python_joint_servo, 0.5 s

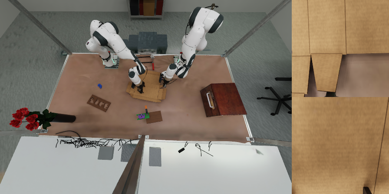R joints 57 39 -4 -114 44 166 115, 408 -15 4, 5 30 -95, -98 21 1, 88. L joints -31 16 -3 -151 19 174 50, 362 248 31, 11 -10 -99, -97 20 -12, 0. Camera 854 35 1063, -31 -2 -95, -2 100 -1
right.servo_j([0.996, 0.674, -0.067, -1.990, 0.766, 2.895, 2.010])
right.gripper.move(0.088)
left.servo_j([-0.538, 0.275, -0.045, -2.635, 0.326, 3.042, 0.870])
left.gripper.move(0.000)

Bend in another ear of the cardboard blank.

right.servo_j([0.967, 0.703, -0.037, -1.978, 0.782, 2.922, 1.961])
left.servo_j([-0.577, 0.249, -0.111, -2.569, 0.302, 2.936, 0.796])
